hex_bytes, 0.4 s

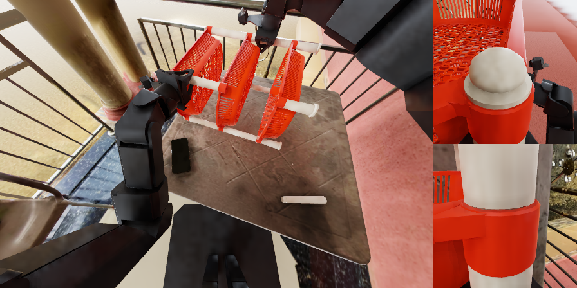R 175 249 573, 5 92 38, 34 -37 86, 21. L -78 235 370, 49 3 87, 2 -100 3, 23. Base. Camera 511, 0 87 50, 100 1 0

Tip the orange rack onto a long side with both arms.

8008057F1800800800FFF7F77F580780F7EF7FAFFF8A882E820
